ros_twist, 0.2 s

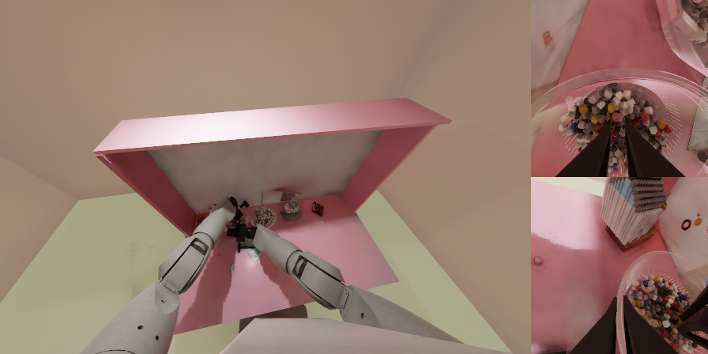R 513 273 64, 22 79 -57, 94 -2 33, 7. L 625 250 43, 6 -8 -99, -77 -64 0, 16. Base. Camera 159 59 1003, 66 0 -75, 0 -100 0

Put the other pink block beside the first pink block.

right_twist: {linear: {x: 0.000, y: 0.000, z: 0.000}, angular: {x: 0.00, y: 0.00, z: 0.00}}
right_gripper: {position: 0.002}
left_twist: {linear: {x: 0.007, y: -0.004, z: -0.003}, angular: {x: 0.00, y: 0.00, z: 0.00}}
left_gripper: {position: 0.016}
cmd_vel: {linear: {x: 0.000, y: 0.000}, angular: {z: 0.00}}
